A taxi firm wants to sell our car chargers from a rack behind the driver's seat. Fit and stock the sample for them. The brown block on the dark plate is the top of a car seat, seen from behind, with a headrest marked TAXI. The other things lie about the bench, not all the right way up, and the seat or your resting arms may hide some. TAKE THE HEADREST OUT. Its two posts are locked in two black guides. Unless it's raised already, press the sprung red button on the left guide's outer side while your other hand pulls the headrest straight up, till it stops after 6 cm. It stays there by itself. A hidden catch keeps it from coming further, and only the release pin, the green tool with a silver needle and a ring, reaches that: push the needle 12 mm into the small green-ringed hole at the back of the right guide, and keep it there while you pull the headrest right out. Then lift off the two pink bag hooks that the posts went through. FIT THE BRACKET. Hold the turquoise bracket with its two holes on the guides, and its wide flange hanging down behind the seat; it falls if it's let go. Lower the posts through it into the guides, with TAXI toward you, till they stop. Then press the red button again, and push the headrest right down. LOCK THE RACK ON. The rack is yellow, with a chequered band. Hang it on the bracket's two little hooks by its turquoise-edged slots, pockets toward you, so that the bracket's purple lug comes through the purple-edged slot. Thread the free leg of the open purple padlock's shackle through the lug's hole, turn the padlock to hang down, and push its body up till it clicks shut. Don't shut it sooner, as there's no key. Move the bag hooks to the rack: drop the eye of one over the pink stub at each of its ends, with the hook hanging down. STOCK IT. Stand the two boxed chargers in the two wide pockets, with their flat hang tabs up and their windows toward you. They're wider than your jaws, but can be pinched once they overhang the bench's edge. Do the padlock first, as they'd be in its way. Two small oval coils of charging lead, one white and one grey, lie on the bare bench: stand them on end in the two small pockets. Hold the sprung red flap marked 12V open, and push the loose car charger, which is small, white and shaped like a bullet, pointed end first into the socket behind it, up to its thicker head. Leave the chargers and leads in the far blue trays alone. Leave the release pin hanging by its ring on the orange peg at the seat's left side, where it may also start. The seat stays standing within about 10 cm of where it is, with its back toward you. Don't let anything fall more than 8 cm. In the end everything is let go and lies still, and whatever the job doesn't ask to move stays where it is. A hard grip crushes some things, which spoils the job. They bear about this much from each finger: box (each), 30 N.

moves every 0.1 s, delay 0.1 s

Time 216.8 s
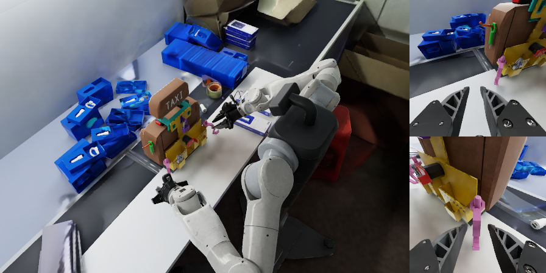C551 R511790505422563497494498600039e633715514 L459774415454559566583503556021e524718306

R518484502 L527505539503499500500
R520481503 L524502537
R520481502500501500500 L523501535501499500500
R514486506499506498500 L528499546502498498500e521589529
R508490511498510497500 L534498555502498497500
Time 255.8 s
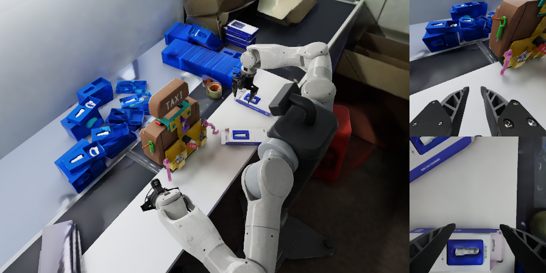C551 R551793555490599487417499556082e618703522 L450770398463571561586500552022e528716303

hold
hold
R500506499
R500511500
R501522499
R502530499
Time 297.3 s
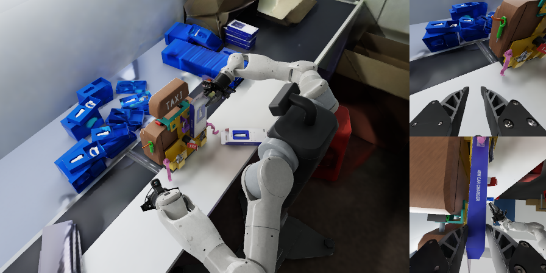C551 R497746499439527425578506438029e609723519 L450770398463571561586500552022e528716303

R500501500500500500490
hold
R500501500500500500504
R500498500
R499494501499500500490
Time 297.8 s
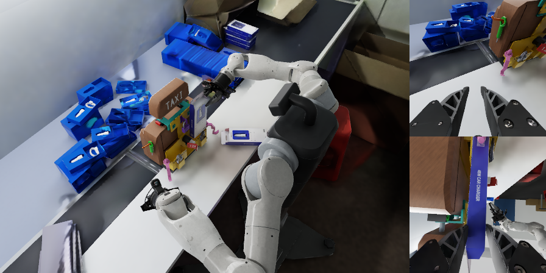C551 R497746499439527425578506438029e609722519 L450770398463571561586500552022e528716303

R499492501
R499491501499500501504
R499493501
R499496500499500501490
R499497500
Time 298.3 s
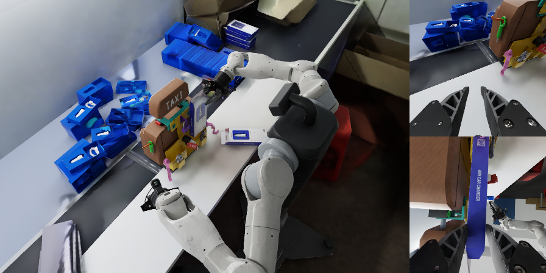C551 R497744499439526425578505438029e609722519 L450770398463571561586500552022e528716303

R499497500500500501504
R499498500
R499498500500500501490
R499498500
R500498501500500500504
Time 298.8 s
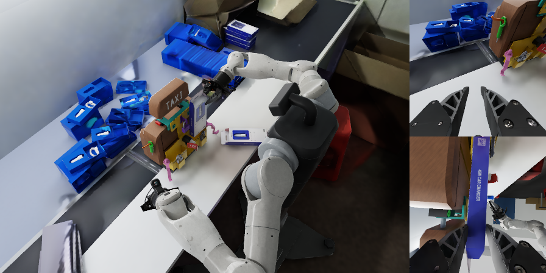C551 R497743499439526425578505438029e609722519 L450770398463571561586500552022e528716303

hold
R500499500500500500490
hold
R500500500500500500504
R500502500
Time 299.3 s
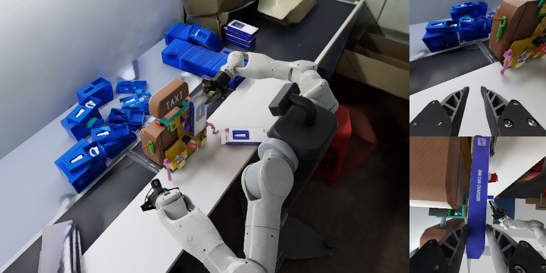C551 R497743499439526425579505438029e609722519 L450770398463571561586500552022e528716303

R500503499500500501490
R500503499
R500505499
R500506499500501500504
R500507498
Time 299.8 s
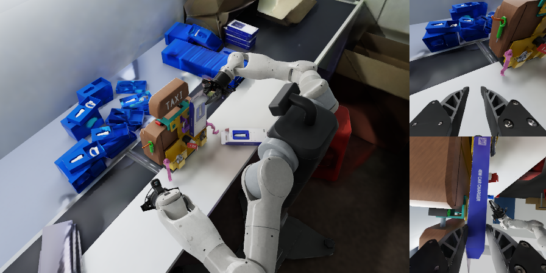C551 R497744499438524425578507438029e609722519 L450770398463571561586500552022e528716303

R501506498500500500490
R503505501
R504505502
R504505503
R504505502
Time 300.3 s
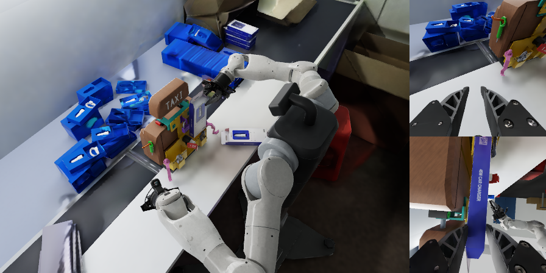C551 R497745499438524425578507438029e609723519 L450770398463571561586500552022e528716303

R502505500
R501506498502500498490
R500507497502500498490
R500507497502500498490
R499507497502500498490
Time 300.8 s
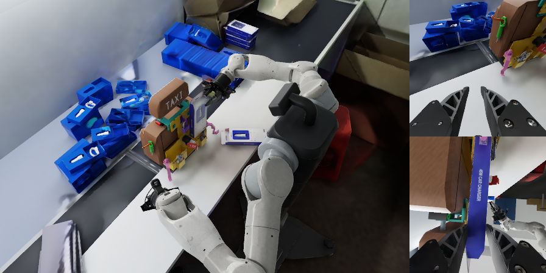C551 R497746499438526426578507438029e609723519 L450770398463571561586500552022e528716303

R499507497502499498490
R499508497502500497490
R500508498502500497490
R500500500500500500490
R500500500
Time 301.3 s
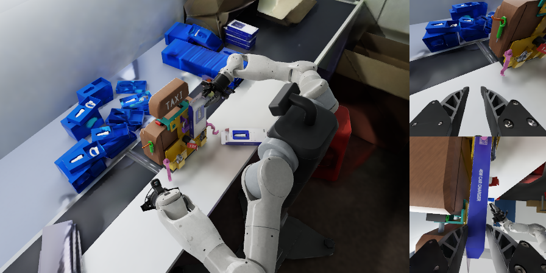C551 R496746498439528426578507438029e609723519 L450770398463571561586500552022e528716303

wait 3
R500499500
R501497500
R502495500497499498490
R503495501494499498490
R502498501495499498490
R503501499496499497490
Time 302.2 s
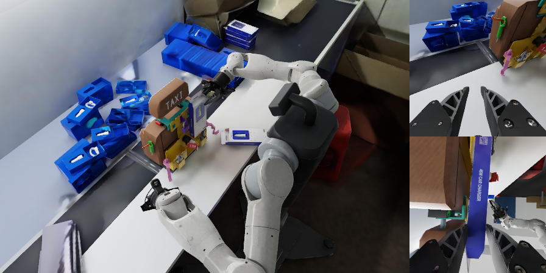C551 R496744499439524424578503438029e608723519 L450770398463571561586500552022e528716303

R502501498497499498490
R502502498
R502502498
R502502498
R502502498
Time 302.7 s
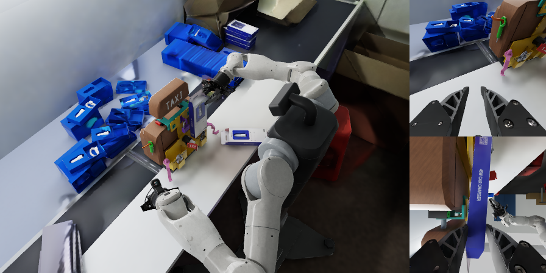C551 R497743499440523424578500438029e608723519 L450770398463571561586500552022e528716303

R501502498
R501502499
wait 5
R500500500501499503490
R500500501503498507504
R500501501502499505500
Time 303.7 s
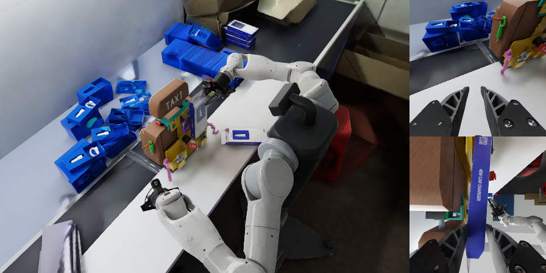C551 R497744498440522423580505440029e608723519 L450770398463571561586500552022e528716303

R500502502501500503490
R500503502
hold
R499501501500500501504
R499502500
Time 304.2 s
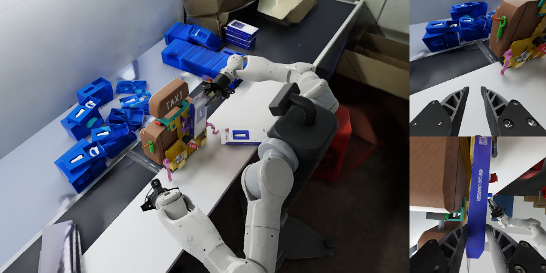C551 R497745499440520423580507440029e607724518 L450770398463571561586500552022e528716303

R500503500501500501490
R500504501
R500503501
R500504501500500499504
R500504501e499495502
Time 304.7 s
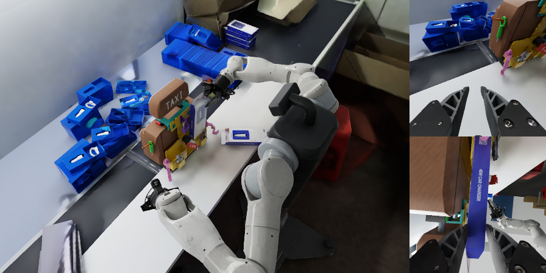C551 R497747499440521423580508440029e607725518 L450770398463571561586500552022e528716303

R499504501501500499490e499494503
R500502502
R499501501502501500504
R498502500
R499502499502500499490
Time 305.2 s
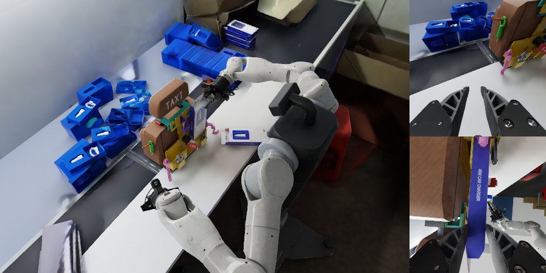C551 R497749498440523423580508440029e607724519 L450770398463571561586500552022e528716303

R499503499
R498501499502500499504
R498502499
R498502498502500500490
R498502499
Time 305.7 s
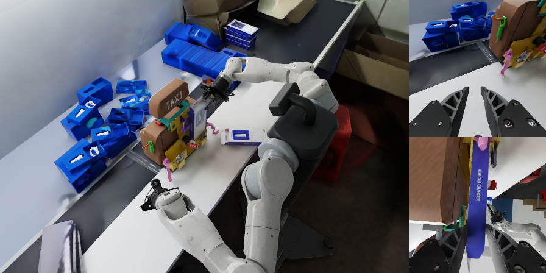C551 R496751497441526424580507441029e606723519 L450770398463571561586500552022e528716303

R499500500501500500504
hold
R499498501500500500490
hold
R499498500500500500504
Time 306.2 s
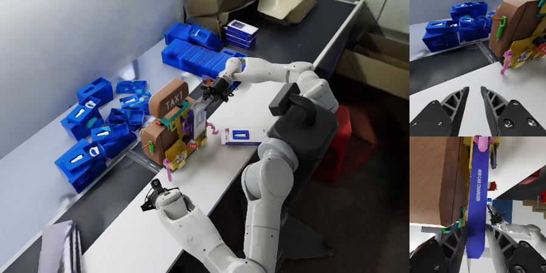C551 R496751497441526423580507441029e606723519 L450770398463571561586500552022e528716303

hold
R500499500500500500490
hold
R499504500501500500504
R499508500
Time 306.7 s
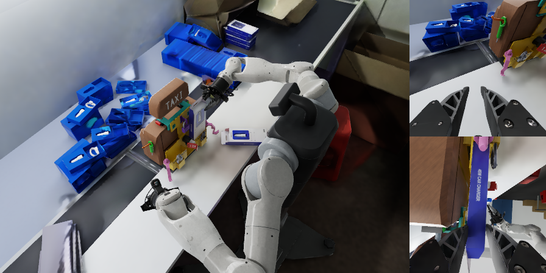C551 R496751497441527423580508441029e606724519 L450770398463571561586500552022e528716303

R499515499501500500490
R499520499
R499520499500501499504
R500518500
R501514500501500499490
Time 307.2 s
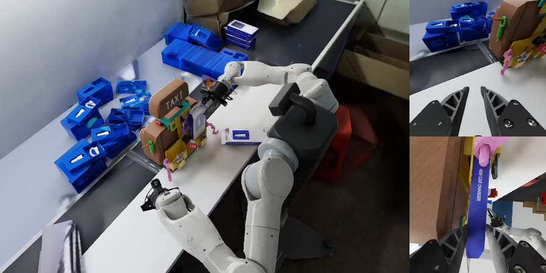C551 R495759497441527424580508441029e605726518 L450770398463571561586500552022e528716303

R501511500
R500506500500500499504
R500504500
R501502499500500500490
R501502499
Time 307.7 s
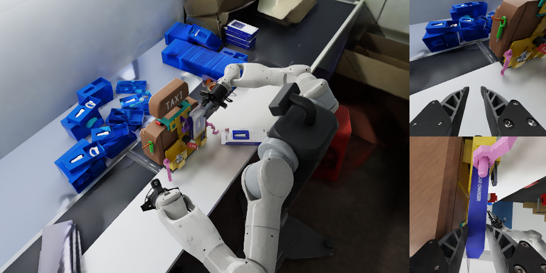C551 R495761497441528424580508441029e604726518 L450770398463571561586500552022e528716303

R501502500500500500504
hold
R501501500500500500490
hold
R500500500500500500504
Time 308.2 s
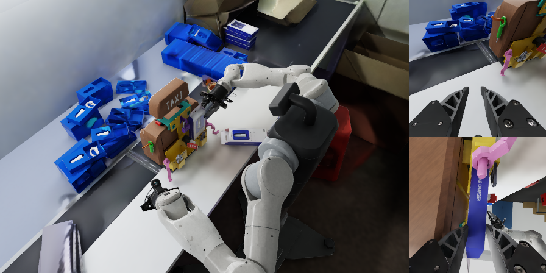C551 R495762497441528424580508441029e604727518 L450770398463571561586500552022e528716303

hold
R500500500500500500490
R500500500500500500514 L500500500500501500530
R500500500500500500514 L500500500500501500530
R500500500500500500510 L499500500500500500518
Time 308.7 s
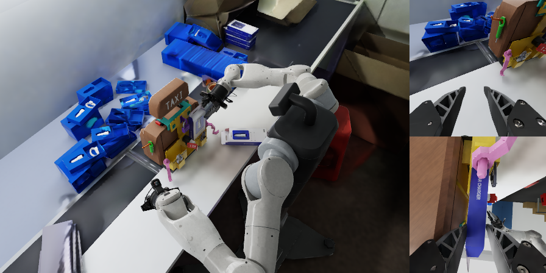C551 R495762497441528424580508441041e604727518 L450770399464571561586500551049e528716303

hold
hold
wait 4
R502499503
R504498505
R510494515 L503500502500502502500
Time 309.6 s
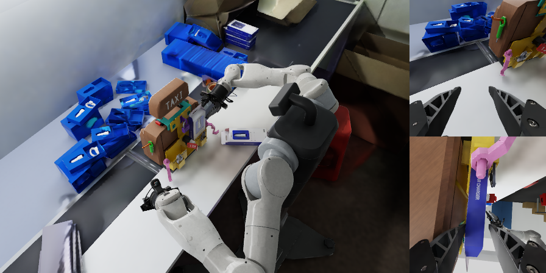C551 R496761497442528424580508441042e605726518 L450770399464571561586500551052e529716303

R515491522 L505500505501504504500
R521491529498502500500 L512500510502508510500
R525492531496502500500 L518501515502512515500
R536501528487506500500 L527502521503516518500
R545508523479511500500 L530501524503519522500e508487495
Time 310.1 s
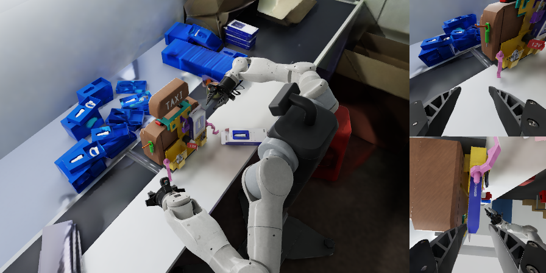C551 R509756510439519424578504438042e612724518 L456769405460559570592520535052e532715302

R554519514474512497500 L532501525503520523500e501485496
R556520506471513497500 L531501525503520523500
R558522498470513496500 L531502525504520523500
R559523492471513495500 L530502525504520523500
R559522487471513494500 L530502524503519523500
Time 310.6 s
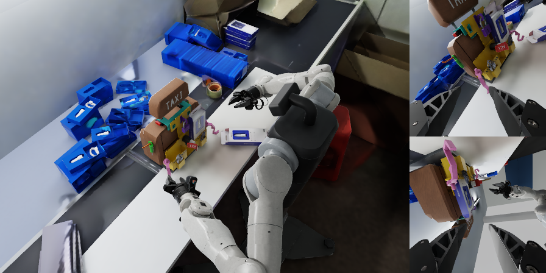C551 R537764513421485440561466428042e631724511 L472769419469536588580559504052e527710303

R560523483470512494500 L528501524504519524500e462489509
R560523479470512493500 L529501525504520524500e451485515
R559521479470515492500 L530503524503520523500
R562522477470517492500e551504447 L529500524503520524500
R563524474469518491500e546499445 L527501523503520525500
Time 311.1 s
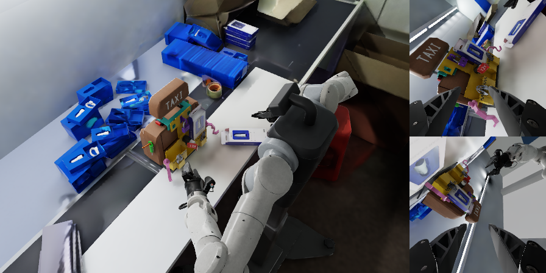C551 R565774504408470473540427445042e650724497 L488768433491519598544589487052e504703314

R554526474472518490500 L530502524503521525500
R544527474474518490500 L531503524503520524500e471501537
R533533474475519490500 L529501524504520523500e480504530
R525538474475520491500e516505451 L527500524504519523500
R511538481479519493500e510512452 L523499522504516521500
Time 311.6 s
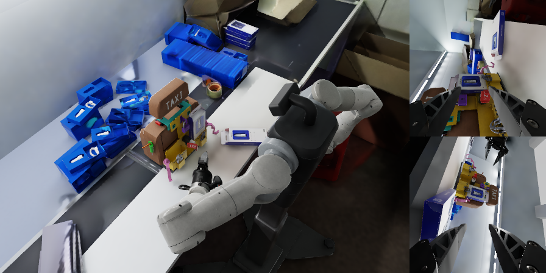C551 R585790491403484518512403478042e663725475 L503768445521515597494599486052e482696336

R502537487483518493500 L521500519503514518500
R496530493487514495500 L516500513502511513500
R494524494490511497500 L511499510502508509500
R494516498494507499500 L505499506501504506500
R496510498496504499500e498507484 L502499504501502503500
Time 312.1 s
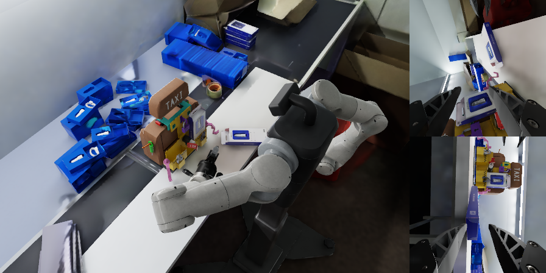C551 R585804487409499542501400498042e665730460 L511769452534518592470595492052e478695346

R499506500498502499500e499503488 L501499501
Le501503496
hold
hold
hold
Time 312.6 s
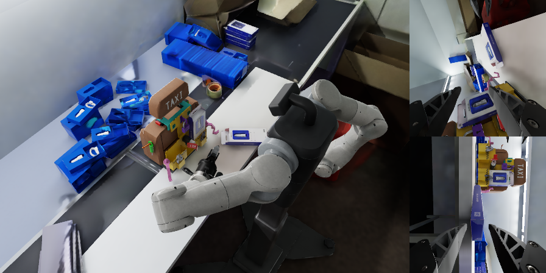C551 R584806487410500544500400500042e664731457 L511769452535518592469595493052e478695346

hold
R496500502500500500509
R493500504500500500509
R484498508500500501505
R477498512
R476498513
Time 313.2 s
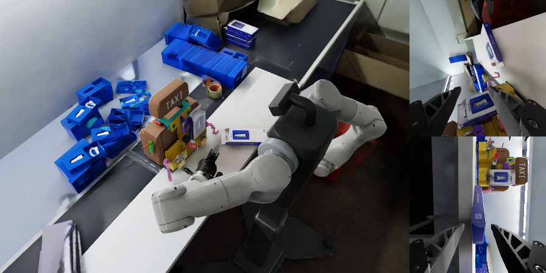C551 R579806489410501543500400501051e663732457 L511768452535518592469595493052e478696346

R479498512
R485498508
R490498506
R495499503
R498499502
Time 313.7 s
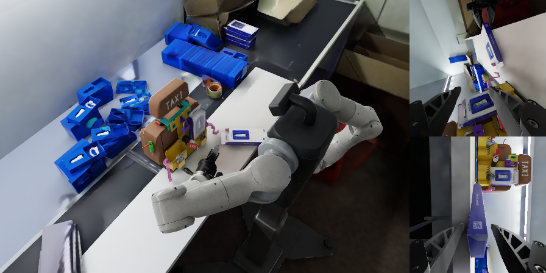C551 R572806493410500543500400500051e662735459 L511768452535518592469595493052e478696346

hold
hold
R499500501501500500493
R499500501501500500493
R500500500500500500486
R500500499500500500486
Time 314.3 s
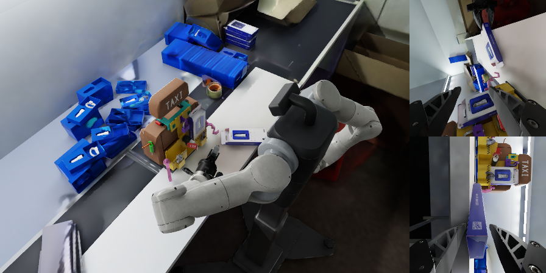C551 R572806493410499544500400500040e662735459 L511768452535518592469595493052e478696346

R500500499500500500486
R500500499500500500486
R500501499500500500490
R500501499500500500493
R500501500500500500493
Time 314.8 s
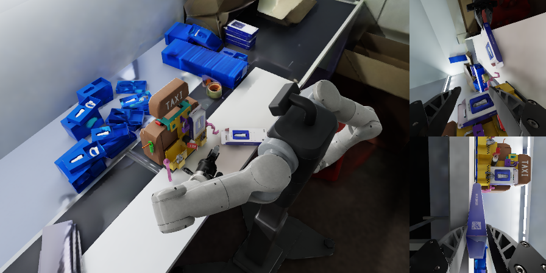C551 R572806493410499544501400499029e662735459 L511768452535518592469595493052e478696346

hold
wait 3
R503495498500499500504
R505489496
R509476492500497503500
R511467489500494506500
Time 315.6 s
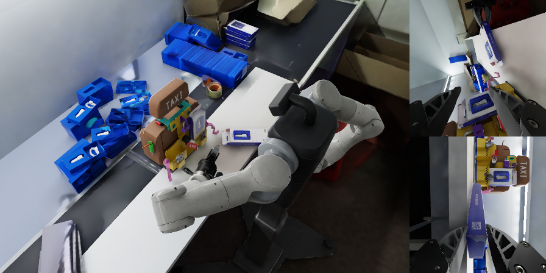C551 R574801491409498542502400500029e663732460 L511768452535518592469595493052e478696346

R504468485499492508500
R495470482500491509500
R478473478500489511500
R465477474499488512500
R456480479499489512500e488522500
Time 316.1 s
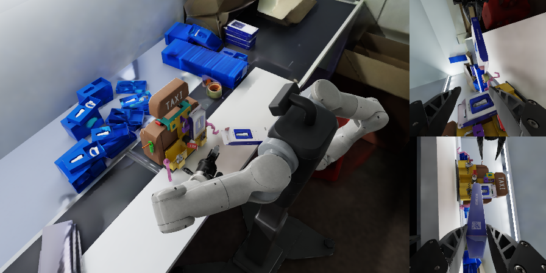C551 R568788480405483525518402503029e664729463 L511768452535518592469595493052e478696346

R454484485499491511500e485526499
R459487492500494509500
R465491494500494507500
R476494497500496505500
R485495499500498504500
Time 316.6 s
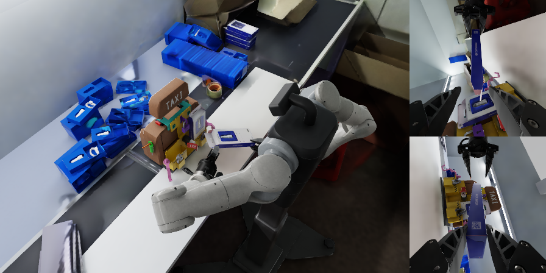C551 R549783474405471513530405507029e658739464 L511768452535518592469595493052e478696346

R493497500
R498498501
hold
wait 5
L501500504
L503501508
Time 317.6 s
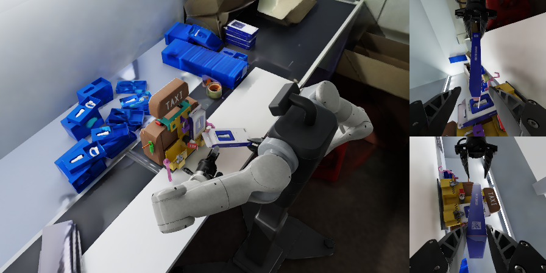C551 R548783474406469512532405507029e657741464 L511768452535518592469595493052e477696348

L506503516499500500500
L507504521
L508503522499500500500
L508504520
L506503515
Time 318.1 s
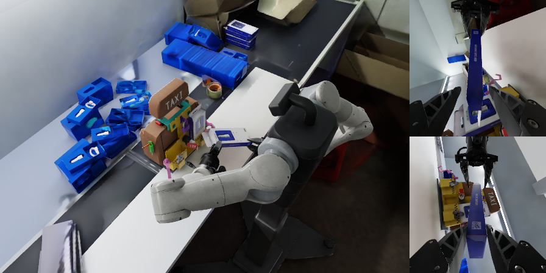C551 R548783474406469512532405507029e657741464 L515770462534519592469595491052e475698354

L503502509499501500500
L500501504
L500500502e501503498
Le501503497
hold
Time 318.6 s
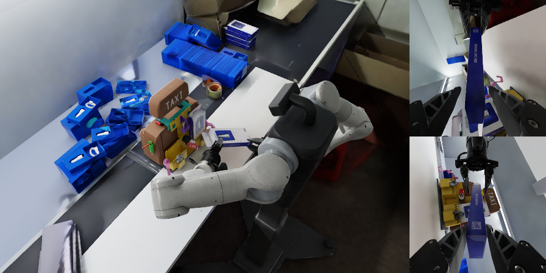C551 R548782474406469512532405507029e657741464 L516771464535520591469595491052e475699357

hold
hold
L500500500500500500493
L500500500500500500493
L500500500500500500486
L500500500500500500486
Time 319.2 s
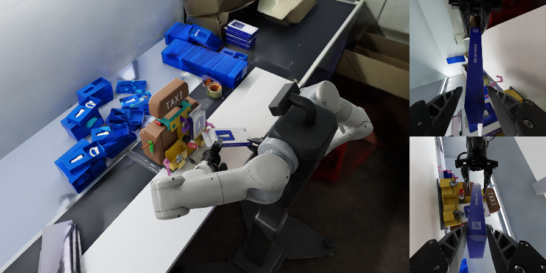C551 R548782474406469512532405507029e657741464 L516771464535520591469595491041e475700357

L500500500500500500486
L500500500500500500486
L500500500500500500489
L500500500500500500491
L500500500500500500493
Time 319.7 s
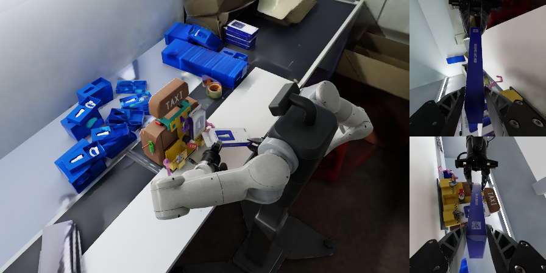C551 R548782474406469512532405507029e657741464 L516771464535520591469595491029e475700357

L500500500500500500493
hold
hold
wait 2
R500500500500500500522 L500500500500500500504
R500500500500500500522
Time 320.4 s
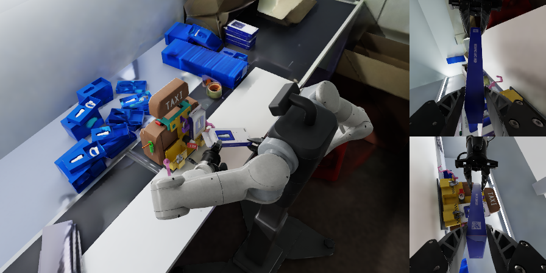C551 R548782474406469512532405507037e657741464 L516771464535520591469595491029e475700357

R500500500500500500513
hold
hold
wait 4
R503501499
R506503499
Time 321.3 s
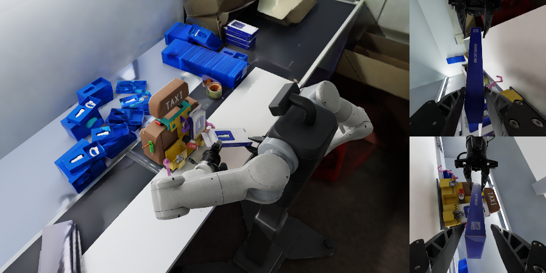C551 R548782474406469512532406507050e657740464 L516771464535520591469595491029e475700357

R518508497
R527510496
R525511495 L499499500
R520509496 L499498499
R512506497 L495492496502503506500
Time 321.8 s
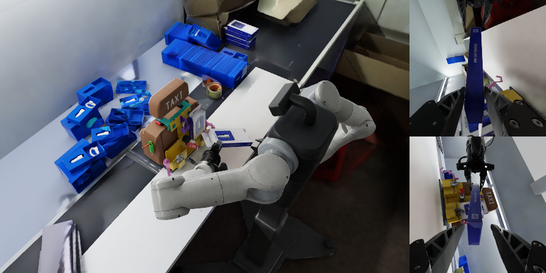C551 R558785473406468513533406507050e658739463 L515771464535520591469595491029e475698356

R507504498 L491487493503506510500
R503502498 L484479489504510516500
R502502499e502499492 L480473485504513521500
R501502499e502499492 L473468484506514525500
R501502500 L472465482507515526500e514474472
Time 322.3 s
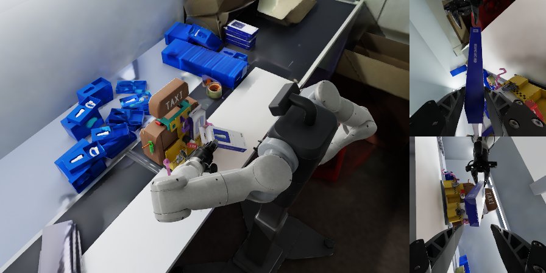C551 R559786473406468512533406507050e659738462 L508759457547526584441580508029e478687349

R501501499 L470465482506515527500e515479473
R501501499 L470464483507515527500
L469464484507516527500
L468466484507516527500
L465467486507515527500
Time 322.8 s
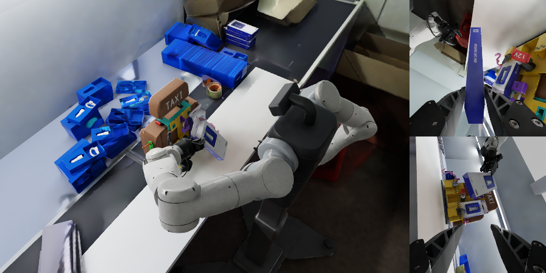C551 R559786473406469512532406507050e659738461 L494742448555542572417540539029e484676340

Re501500493 L463467487507515527500
Re501500492 L461473494506514525500
L459480500506512522500e496493513
L461494509504508514500e490500522
L463505516502503507500
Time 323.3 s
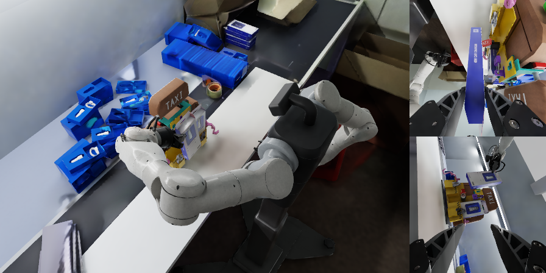C551 R559786473406469512532405507050e659738460 L474731446551556565421502561029e484671344

L469513518500501503500
L472513519
L480515515
L486516510
Re501500493 L494514505
